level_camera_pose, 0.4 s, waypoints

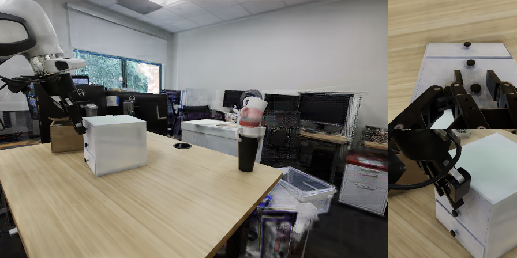R -350 139 573, 23 96 19, -64 0 77, 35. Camera 277, 1 21 98, 100 -5 0
R412535393523596519436500577035

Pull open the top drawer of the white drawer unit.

R413534395522596519435500576035
